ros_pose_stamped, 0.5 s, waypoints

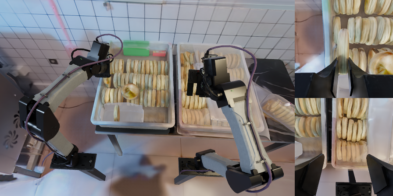R 261 -257 298, 70 0 -72, 0 -100 1, 83. L 397 181 203, 66 1 -75, 1 -100 -1, 17. Camera -159 -44 922, 51 1 -86, 4 -100 2
right_pose: {position: {x: 0.2612, y: -0.2573, z: 0.2983}, orientation: {x: 0.927, y: 0.003, z: 0.376, w: 0.002}}
right_gripper: {position: 0.0826}
left_pose: {position: {x: 0.3971, y: 0.1812, z: 0.2028}, orientation: {x: -0.935, y: -0.001, z: -0.354, w: 0.006}}
left_gripper: {position: 0.0168}

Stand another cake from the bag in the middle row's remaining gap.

right_pose: {position: {x: 0.2610, y: -0.2571, z: 0.2981}, orientation: {x: 0.927, y: 0.003, z: 0.375, w: 0.001}}
right_gripper: {position: 0.0838}
left_pose: {position: {x: 0.4537, y: 0.1786, z: 0.1911}, orientation: {x: -0.935, y: -0.002, z: -0.353, w: 0.005}}
left_gripper: {position: 0.0141}
